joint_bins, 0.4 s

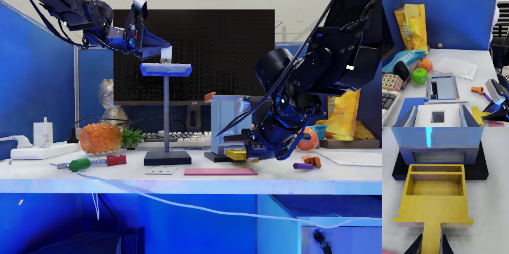R joints 25 106 43 29 12 8, 428 -145 25, 81 15 -57, 18 -98 -1, 14. L joints -10 133 130 -21 70 24, 533 50 293, 14 -98 -13, -99 -14 0, 38. Camera -38 -13 99, 100 0 -2, 0 -100 -1

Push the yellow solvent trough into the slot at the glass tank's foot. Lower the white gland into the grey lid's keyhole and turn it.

128 128 128 128 128 128 0 128 128 127 129 128 128 79
